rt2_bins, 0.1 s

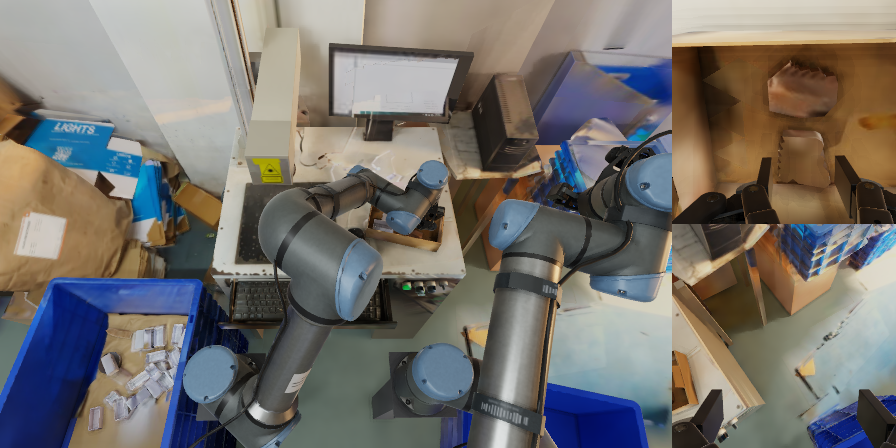R 269 -519 416, 39 -28 -88, -60 -80 -1, 88. L 493 -296 41, 18 -11 -98, 24 97 -6, 45. Camera -129 -2 1048, 51 -2 -86, -1 -100 2

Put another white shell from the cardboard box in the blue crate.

0 128 128 128 128 128 128 0 128 128 128 128 128 128 124
